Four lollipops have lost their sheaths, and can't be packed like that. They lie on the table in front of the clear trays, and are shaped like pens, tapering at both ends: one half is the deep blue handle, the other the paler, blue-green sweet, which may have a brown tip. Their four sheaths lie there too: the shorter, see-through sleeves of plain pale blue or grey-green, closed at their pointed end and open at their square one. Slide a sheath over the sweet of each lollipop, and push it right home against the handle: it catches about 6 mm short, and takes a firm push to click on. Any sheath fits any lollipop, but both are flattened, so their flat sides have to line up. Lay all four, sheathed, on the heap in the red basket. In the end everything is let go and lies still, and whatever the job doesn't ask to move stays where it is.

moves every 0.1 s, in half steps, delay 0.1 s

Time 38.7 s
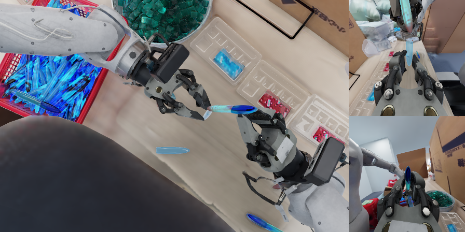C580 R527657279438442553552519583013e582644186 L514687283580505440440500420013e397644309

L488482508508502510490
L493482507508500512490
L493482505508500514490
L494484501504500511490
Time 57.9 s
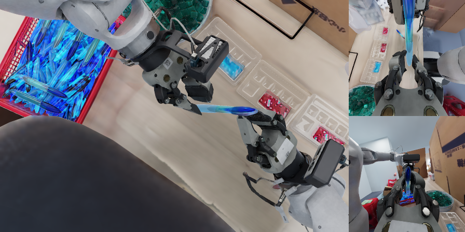C580 R527658279438442553553519583013e580650180 L514675283563556446445482418013e401609318

L524464492
L524468494
L522470494
L520472494
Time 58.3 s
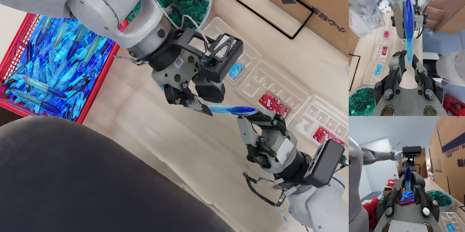C580 R527658279438442553553519583013e580650180 L517670281563556446445482418013e404607318

L520472494
L517474495
L515476495
R496504501 L513478494
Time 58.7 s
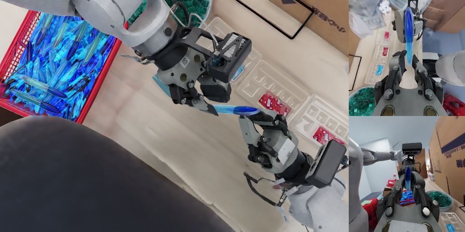C580 R528657279439441553553519583013e580650180 L519668281562557446445482418013e405606319

R494504501 L511480494
R494504501 L511480494
R494504499 L511480494
R494506499 L511480494
R492506500 L511480494
R492506500 L509480494
R492506500 L509480494
R492506500498498500522 L500496498
R492506500498498500522 L490510500
R504510491496498497517 L478506510
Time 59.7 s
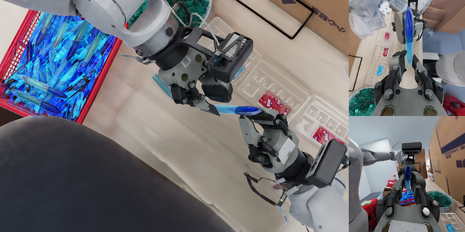C580 R527657279438442553553519583030e580650179 L519668281563556446444483419013e404606318

R520512481497500495500 L471502521
R537524466489502482500 L453498534502498502490
R547532456482504468500 L433502540
R563542447473506448500 L407514549508496510490
